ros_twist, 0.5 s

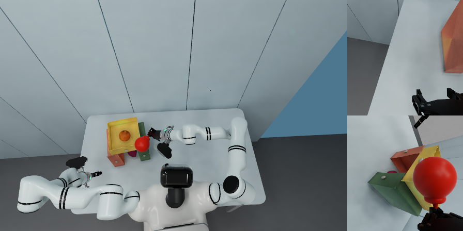R 378 110 314, 40 59 -70, 42 56 71, 5. L 220 456 156, 33 7 -94, 23 -97 0, 61. Camera -153 10 1371, 52 -3 -85, -8 -100 -1

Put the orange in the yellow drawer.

right_twist: {linear: {x: 0.087, y: 0.085, z: 0.070}, angular: {x: 0.00, y: -0.34, z: 0.16}}
right_gripper: {position: 0.000}
left_twist: {linear: {x: 0.000, y: 0.000, z: 0.000}, angular: {x: 0.00, y: 0.00, z: 0.00}}
left_gripper: {position: 0.062}
